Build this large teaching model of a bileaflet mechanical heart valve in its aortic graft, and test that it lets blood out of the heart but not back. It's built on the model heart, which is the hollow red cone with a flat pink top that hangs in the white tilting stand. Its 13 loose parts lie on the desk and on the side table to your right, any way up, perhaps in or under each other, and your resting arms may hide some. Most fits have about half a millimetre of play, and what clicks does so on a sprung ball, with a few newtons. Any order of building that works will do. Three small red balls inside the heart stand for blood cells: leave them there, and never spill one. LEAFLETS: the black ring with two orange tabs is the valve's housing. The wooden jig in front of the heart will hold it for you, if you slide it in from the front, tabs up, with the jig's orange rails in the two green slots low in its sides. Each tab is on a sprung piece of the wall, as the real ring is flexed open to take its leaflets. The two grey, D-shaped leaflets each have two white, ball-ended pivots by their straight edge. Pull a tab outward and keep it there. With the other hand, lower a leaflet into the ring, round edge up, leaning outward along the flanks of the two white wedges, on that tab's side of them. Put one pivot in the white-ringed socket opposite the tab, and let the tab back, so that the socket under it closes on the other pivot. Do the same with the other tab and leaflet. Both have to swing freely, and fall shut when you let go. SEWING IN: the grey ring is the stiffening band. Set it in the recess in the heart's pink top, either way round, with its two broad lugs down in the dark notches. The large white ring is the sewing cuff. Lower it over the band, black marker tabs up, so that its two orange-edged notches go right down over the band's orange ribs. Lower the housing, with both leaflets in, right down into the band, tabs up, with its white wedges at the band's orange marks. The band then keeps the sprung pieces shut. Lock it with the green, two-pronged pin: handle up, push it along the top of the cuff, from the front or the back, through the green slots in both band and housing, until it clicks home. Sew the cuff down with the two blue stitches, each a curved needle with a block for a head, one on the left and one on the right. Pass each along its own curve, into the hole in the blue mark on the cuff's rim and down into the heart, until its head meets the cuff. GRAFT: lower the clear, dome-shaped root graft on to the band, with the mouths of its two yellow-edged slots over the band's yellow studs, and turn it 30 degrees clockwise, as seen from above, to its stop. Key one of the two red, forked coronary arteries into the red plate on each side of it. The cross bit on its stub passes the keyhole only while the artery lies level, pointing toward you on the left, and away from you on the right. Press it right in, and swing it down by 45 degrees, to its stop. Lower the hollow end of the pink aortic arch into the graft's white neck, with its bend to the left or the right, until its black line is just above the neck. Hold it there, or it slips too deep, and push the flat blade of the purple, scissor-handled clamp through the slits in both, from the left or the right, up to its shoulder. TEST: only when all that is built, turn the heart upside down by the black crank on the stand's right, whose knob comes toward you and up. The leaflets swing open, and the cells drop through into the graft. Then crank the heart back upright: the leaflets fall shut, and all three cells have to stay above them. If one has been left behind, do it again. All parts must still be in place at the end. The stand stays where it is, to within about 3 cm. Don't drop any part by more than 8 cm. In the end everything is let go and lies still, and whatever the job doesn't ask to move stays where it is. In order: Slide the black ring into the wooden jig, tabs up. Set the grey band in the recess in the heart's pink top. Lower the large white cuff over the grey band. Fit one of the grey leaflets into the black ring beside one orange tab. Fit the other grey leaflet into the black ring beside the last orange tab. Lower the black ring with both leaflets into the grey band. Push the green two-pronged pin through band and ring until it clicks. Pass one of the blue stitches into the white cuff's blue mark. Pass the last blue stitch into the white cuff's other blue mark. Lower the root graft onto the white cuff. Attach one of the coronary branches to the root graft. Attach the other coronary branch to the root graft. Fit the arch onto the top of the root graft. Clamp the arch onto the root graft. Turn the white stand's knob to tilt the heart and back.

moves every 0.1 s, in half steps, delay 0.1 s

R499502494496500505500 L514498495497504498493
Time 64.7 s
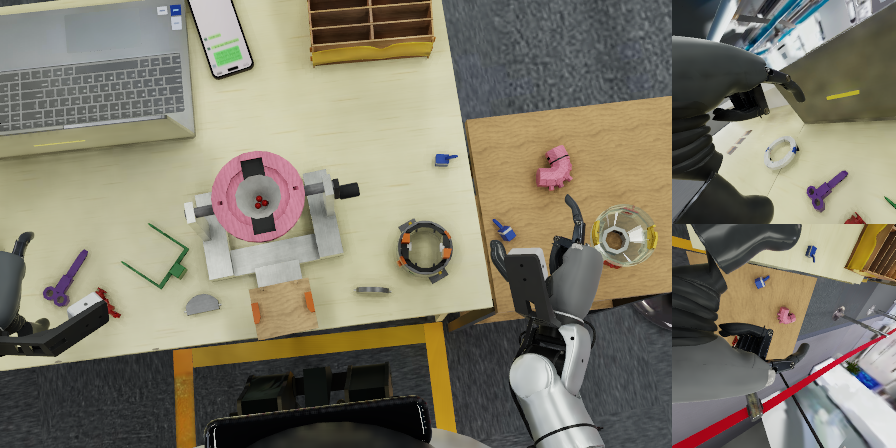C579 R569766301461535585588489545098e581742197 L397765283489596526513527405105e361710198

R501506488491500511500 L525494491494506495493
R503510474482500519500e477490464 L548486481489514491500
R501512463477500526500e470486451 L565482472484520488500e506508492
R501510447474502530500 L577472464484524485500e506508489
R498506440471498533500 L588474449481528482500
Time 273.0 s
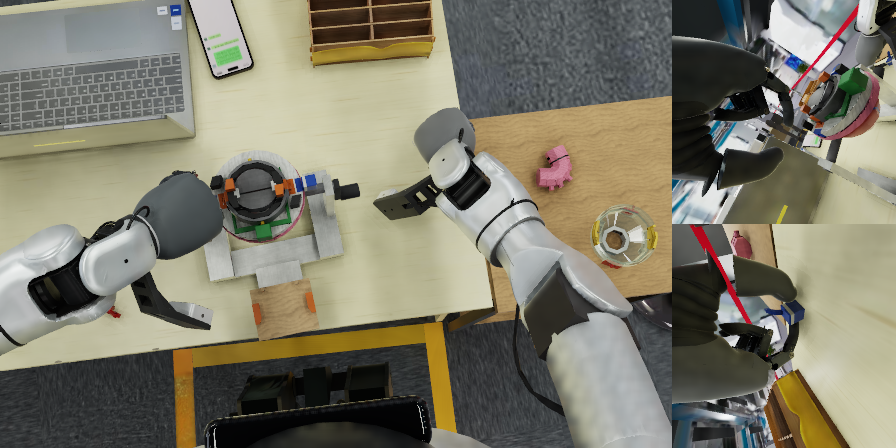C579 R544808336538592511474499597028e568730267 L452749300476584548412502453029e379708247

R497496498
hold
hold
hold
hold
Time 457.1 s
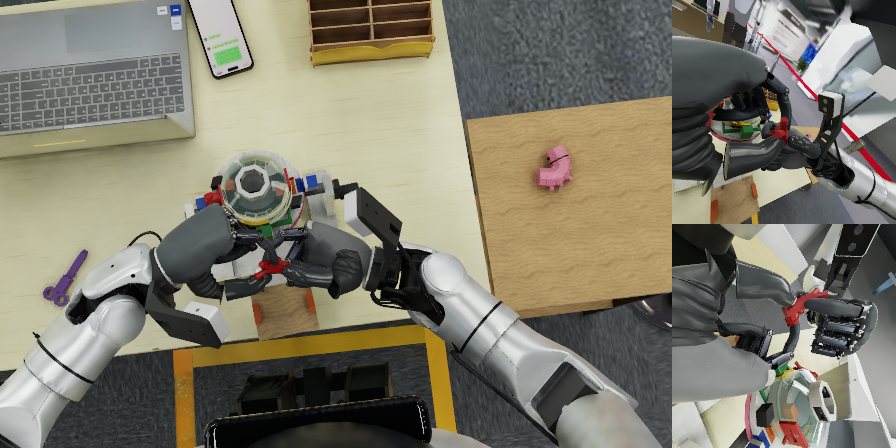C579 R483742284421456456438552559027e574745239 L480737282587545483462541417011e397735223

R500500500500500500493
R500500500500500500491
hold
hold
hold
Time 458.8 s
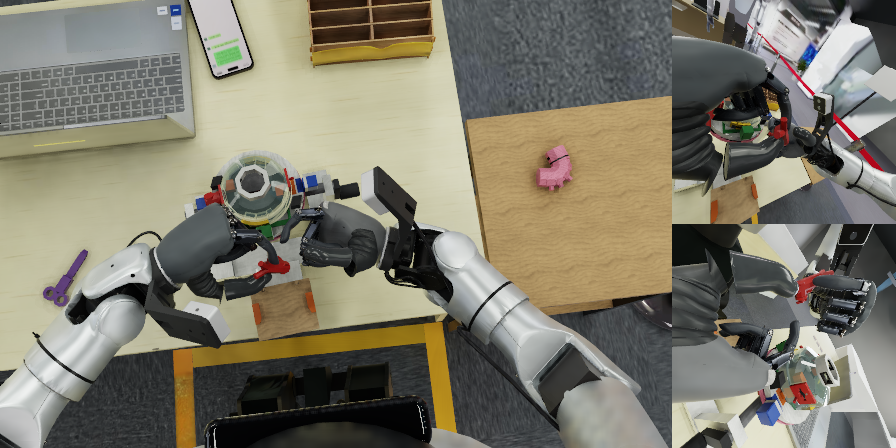C579 R489746292422456456438552559035e574743244 L480737282587545483462541417011e397735223

R502504504
hold
hold
L494500501493498499492
L488498503485494496492
L473498505470492489492
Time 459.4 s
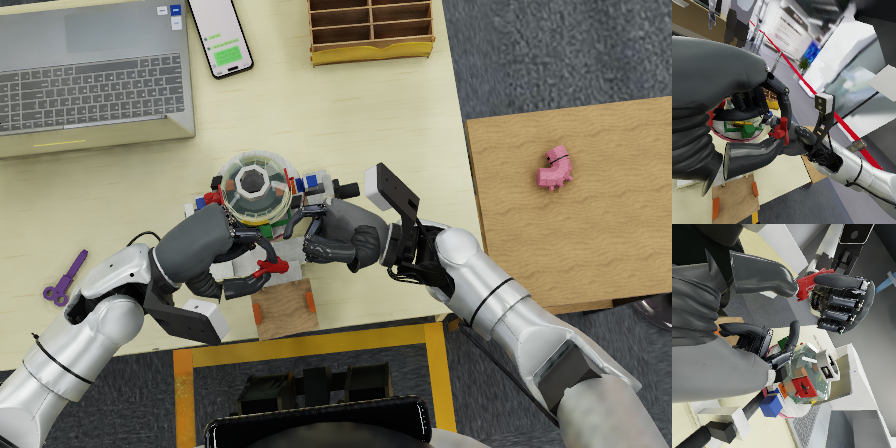C579 R489746293422456456438552559035e574743245 L479737282588544482464538415011e397735222

L463502504457490487492
R495492486505494497500 L450512502450492486492
R491484475512486494500 L442518500447494484492
R487472455526476490507 L440524502446494481492
R484464439535468484507 L444526500449496478492
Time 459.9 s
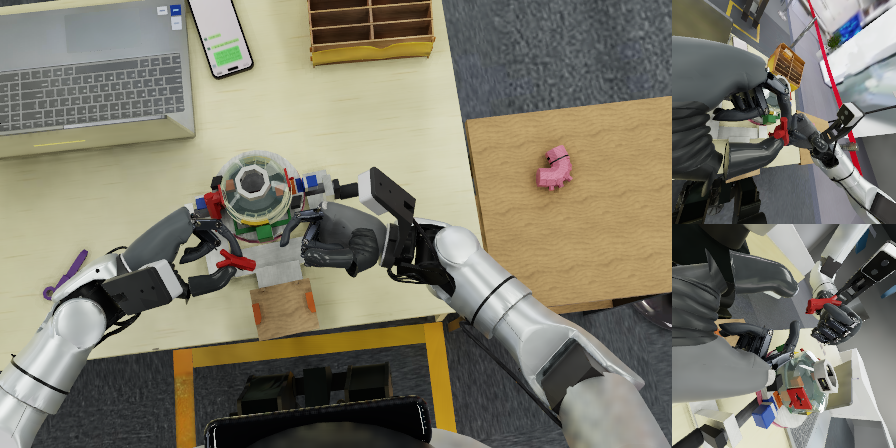C579 R488744289423462448436550558036e575742247 L467738284594522475473504404011e393735216

R488462435542466482508 L459524501454498477492
R491466434548466481507 L472520503460498476492
R493472444550470481509 L490512503469500478492
R495478451553474481507 L504508501476502481492
R497484465556478480508 L510502503483502486492
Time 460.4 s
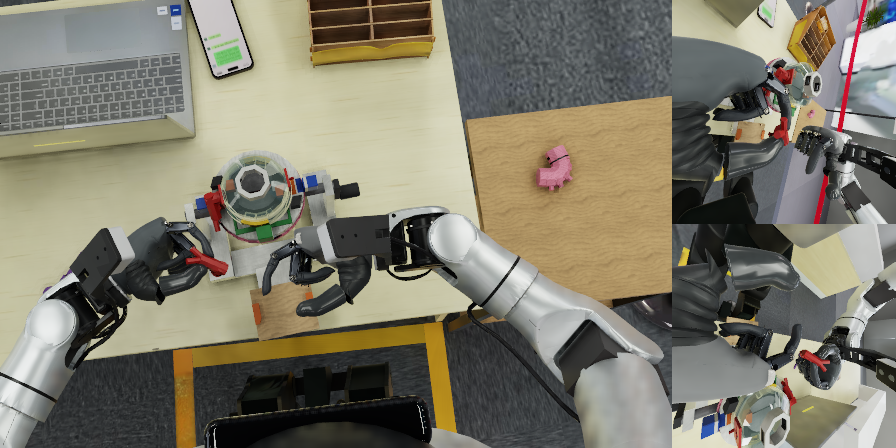C579 R485737272441508420427537557048e580737255 L460743285596490473472473408011e392735212

R497488472558480482507 L510500503489500491492
R494490488558486484509 L507498501495500493492
R492490497558488484507 L504498498
R489492507560492486509
R483490515563494488508
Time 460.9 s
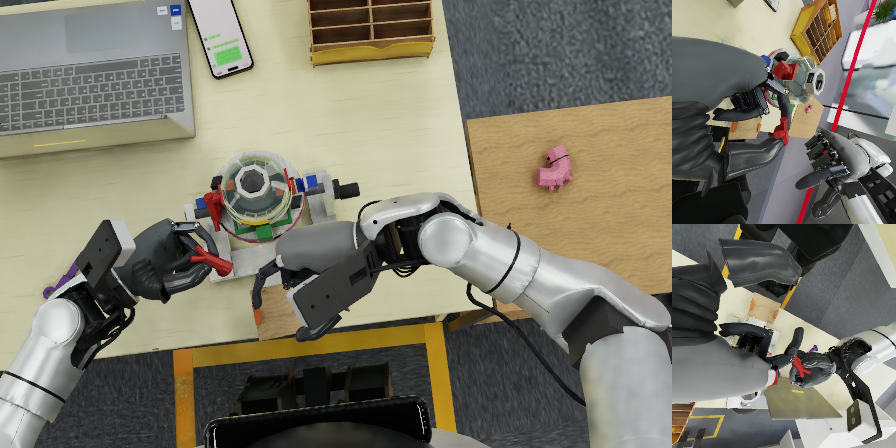C579 R484736269455553429425520563058e580731263 L461743286595485474470469409011e394736212

R477488523561496490510
R475486529562496493508
R470486532561496494507
R466486534561496497505
R461486530561494497500
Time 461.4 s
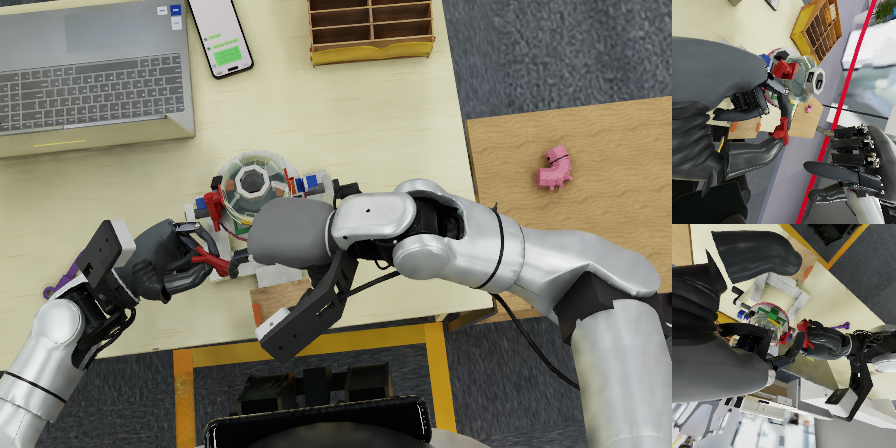C579 R477734277463588469424490564070e575724272 L461743286595485474470469410011e394736212

R459490526561490497500
R460494519555486498500
R465500513549486495500
R472506506539488495500e469492507
R476508501532488495500e474502497
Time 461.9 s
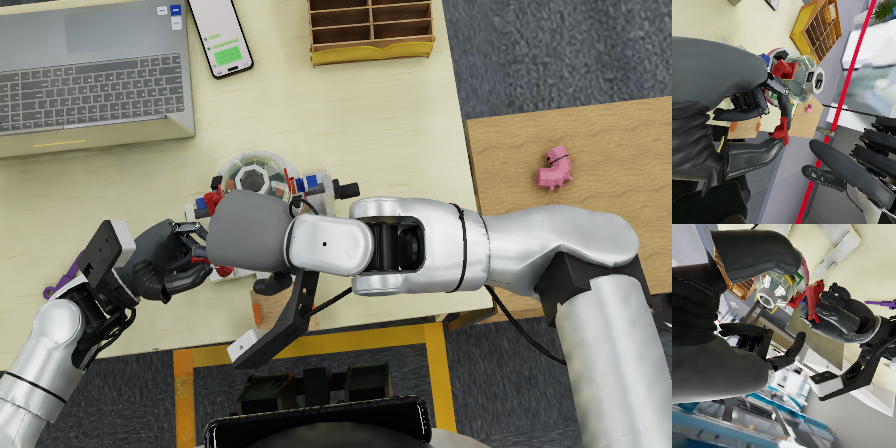C579 R468733284466593514418464544070e567716279 L461743286595485474470470410011e394736212

R482510496521490496500
R489508494514492498500
R494502498507498501500
Re495510493
Re496510492
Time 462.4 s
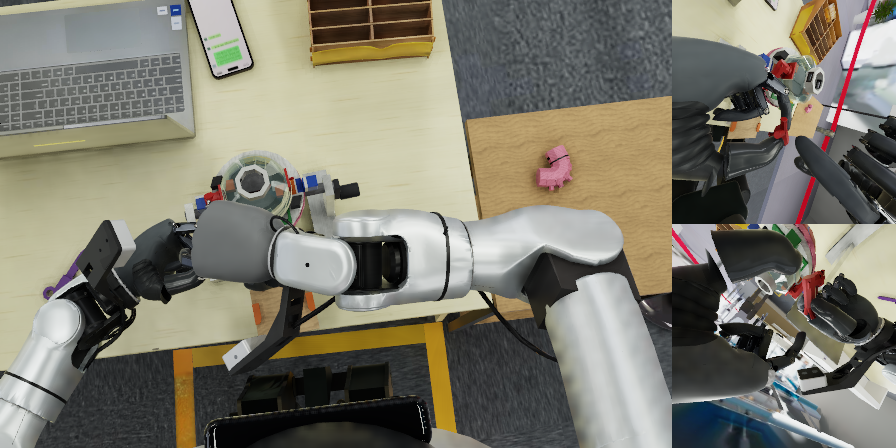C579 R465735284467591526415460533070e564716279 L461743286595485474470470410011e394736212

R500500497
hold
hold
R496516502
R493530505
R495538506
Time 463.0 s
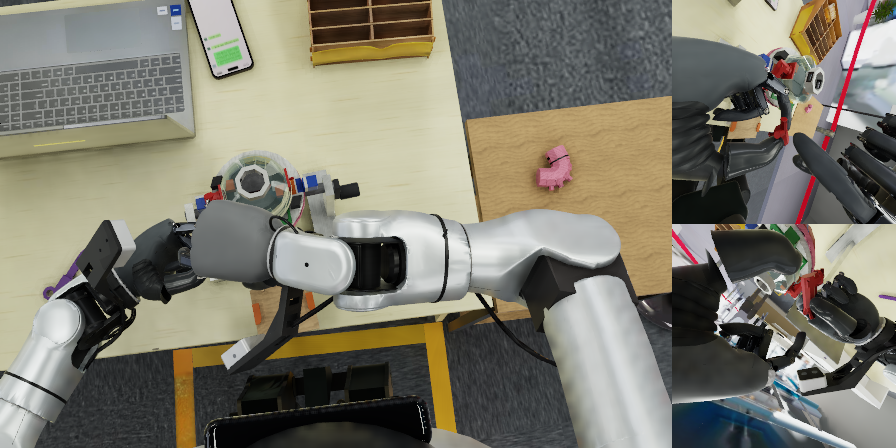C579 R464736284466590526415459533070e564718278 L461743286595485474470470410011e394736212

R495534506497500498500e490530477
R493526505497500498494e487532475
R493522502497502500494
R496512502
R500506500
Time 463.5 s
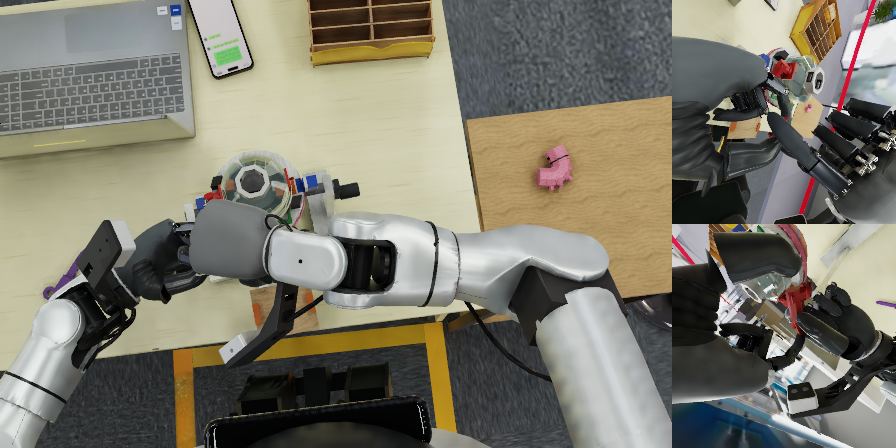C579 R463743286467591526415460534068e562722275 L461743286595485474470470410011e394736212

hold
hold
R500502500500500500460
R500502500500500500460
R498502499498500499460
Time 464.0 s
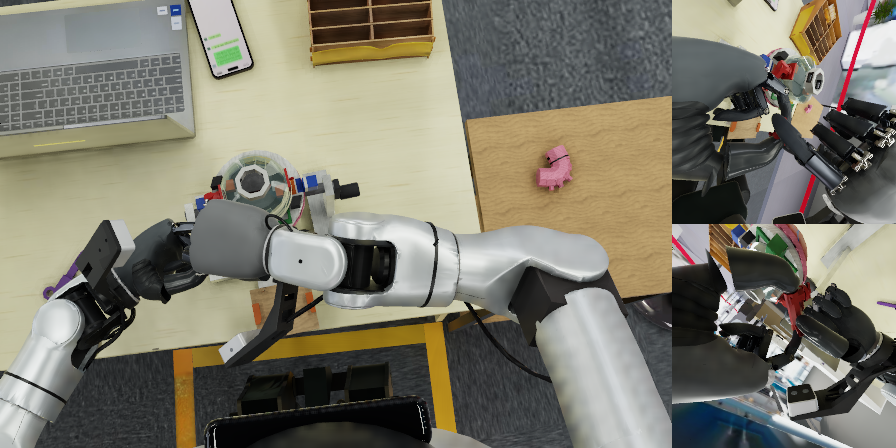C579 R463743286467591526415460534045e562722274 L461743286595485474470470409011e394736212

R500500497498498499460 L504502498
R500500497500498500460
R498500499500498500460
hold
hold
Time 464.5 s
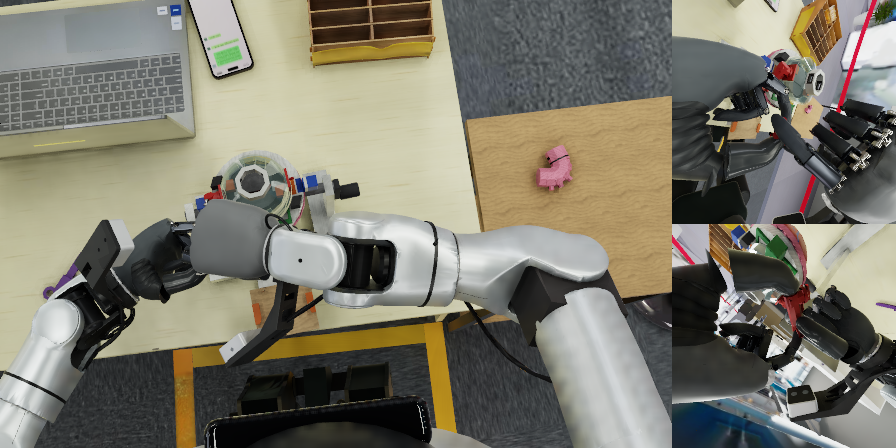C579 R463743286468591525415460534043e562722274 L461743286595485474471469409011e394736212

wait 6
L503500500502502501514
hold
L504500498500502500496
L500500500500500500490
hold
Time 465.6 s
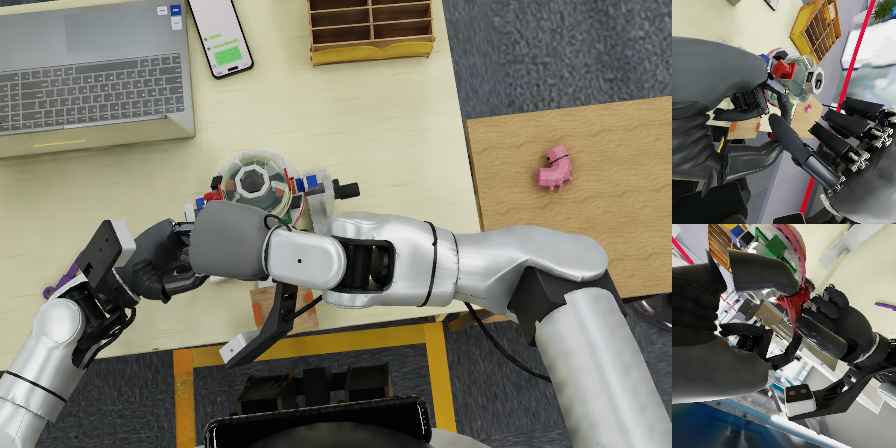C579 R463743286467591525415460534043e562722274 L461743286595485473470470410013e394736212

hold
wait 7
L500500500500500500506
L500500500500500500506
hold
hold
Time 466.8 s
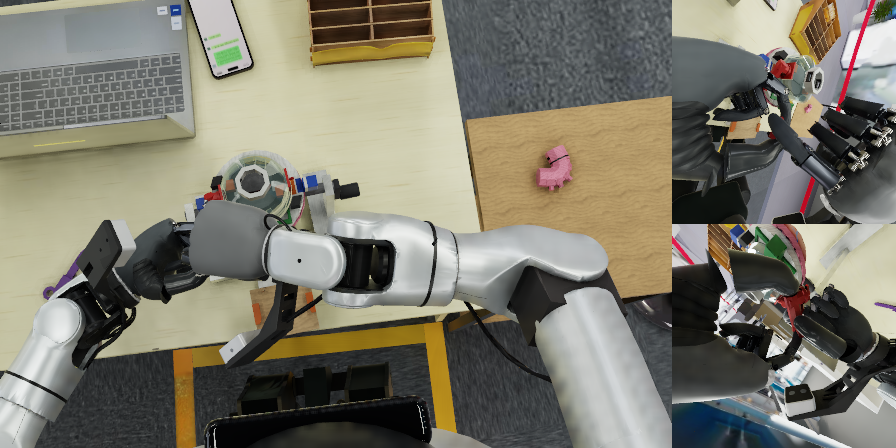C579 R463743286467591525415460534043e562722275 L461743286595485473470470410012e394736212

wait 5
L500500500500500500518
L500500500500500500518
L500500500500500500509
hold
hold
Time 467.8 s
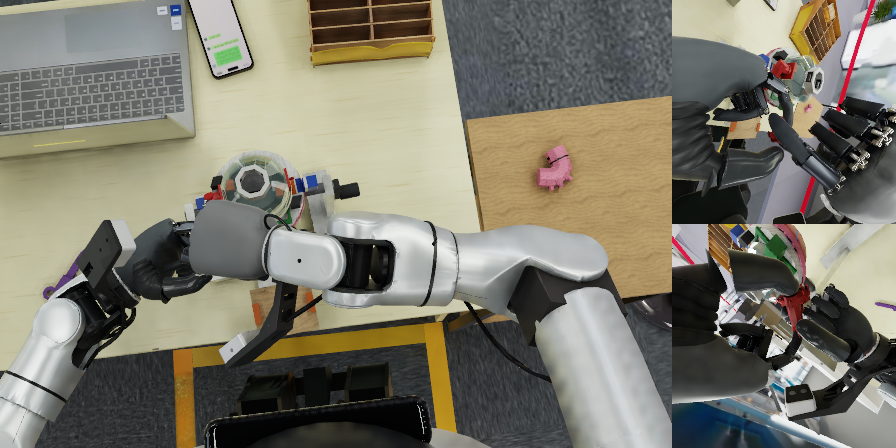C579 R463743286467591525415460534043e562722275 L461743286595485473470470410027e394736212

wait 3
L494506501
L487512500
L483518499
L482520501
L476524501
L472526501
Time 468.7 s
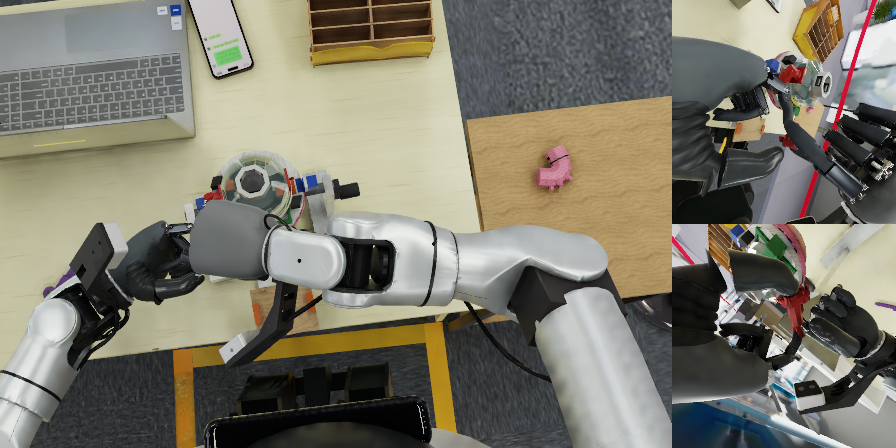C579 R463743286467591525415460534043e562722275 L457746286595485473470470409027e393735213

L476524501
L482518501
L492508501
L497504500
hold
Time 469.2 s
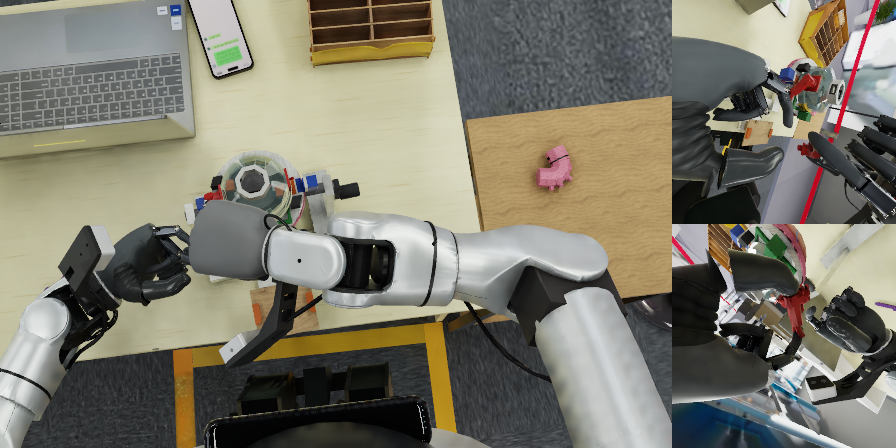C579 R463743286467591525415460534043e562722274 L453751286595485474470470409027e392735214

hold
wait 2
R500498497492504504490
R499498494484506508490
R508496496468512515490 L511498493501506508500
R514492501457516519490e516542460 L518498486503514515500
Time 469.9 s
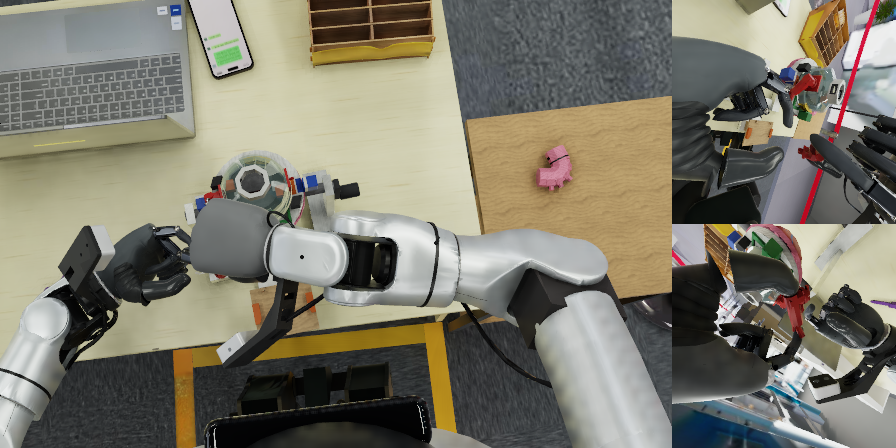C579 R463742285463592515419460542043e563725271 L454751285595487472469469410027e391734215

R529490512451520523490e526544454 L527496475511526529500
R538490517446524526490 L536498467512534540500
R552490534449526526490 L533498465517536546500
R558488540451526527490 L528500464520536549500
R565492553454530530490 L522500472523532549500
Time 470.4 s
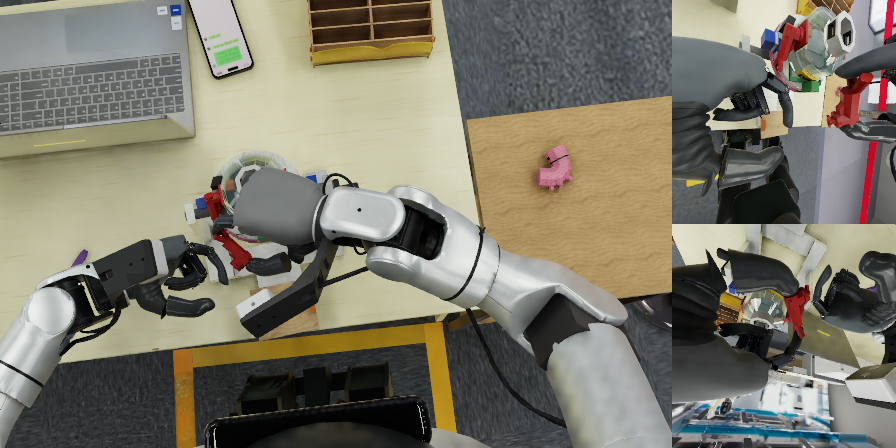C579 R472739290444582487437468571043e569734262 L462752277583520448457465417027e388731219

R566500562455532531490 L519500476527532549500
R568514571457534529490 L514500483530530549500
R568522579458536531490 L512498491533526549500
R559540574465534528490 L512494501537524547500
R548552568471534523490 L513490510541524545500
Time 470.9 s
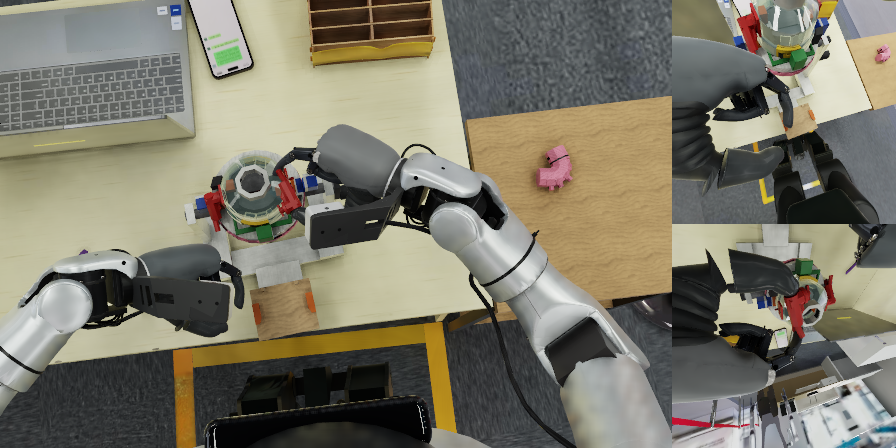C579 R488740308419555480468487594042e575739253 L466755271547565441452463421027e385727228

R532552550476528517490 L516484522545524540500
R521548534483522512490 L519480530546522539500
R513538523488514509490 L523478539549518538500
R509528515491510505490 L527474544551518535500
R504512508495506503490 L527470549552518534500
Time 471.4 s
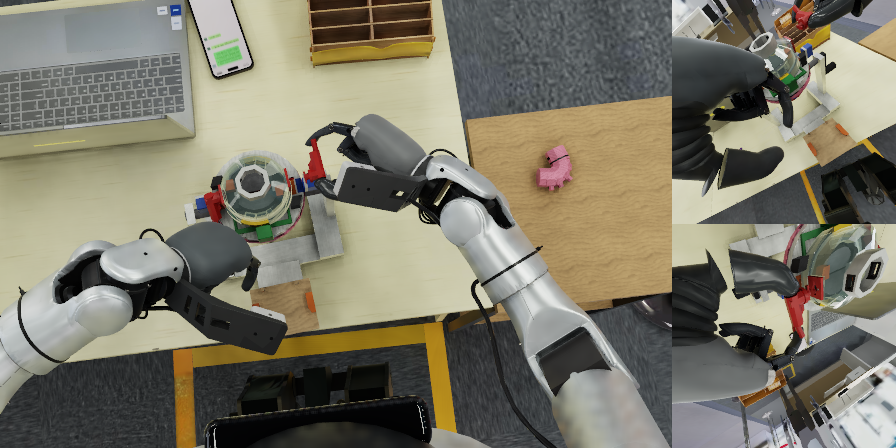C579 R495751319410542490489499599042e573741249 L469754277505595469449476418027e390723240

R500504503 L526468551554518532500
L528464552555516530500e547490537
L524462554555514530500e547492531
L528464542551514525500
L524462541550514524500
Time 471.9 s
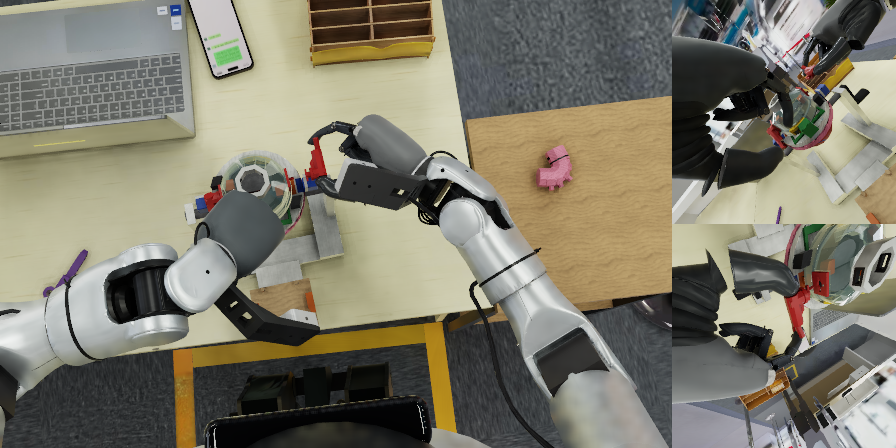C579 R496752320409541491491501600042e572742249 L474747291470593523441501420027e400718252

L517462536542512518500
L513466528534510514500e519494512
L510476520525506510500e516506500
L511488506513504505500
L507496501506502502500
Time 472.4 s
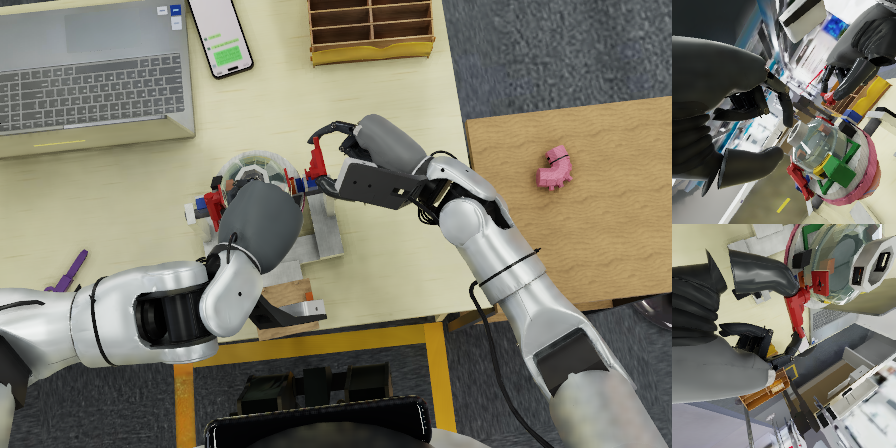C579 R496752320409540491491501600042e573741249 L476741298462578549434514426027e404715256

L504496501
hold
hold
Re523490516
Re545478533
R503504500e552468544
